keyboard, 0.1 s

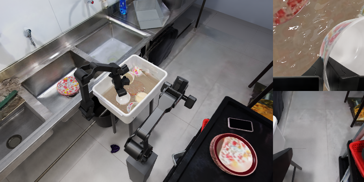R 251 778 529, 47 65 60, 79 0 -61, 86. L -114 1039 701, 14 97 -20, 36 -24 -90, 0. Camera 1062, 0 82 57, 100 0 0

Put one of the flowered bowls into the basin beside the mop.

L> a2 r36 s1 i2 q1 l3 x1
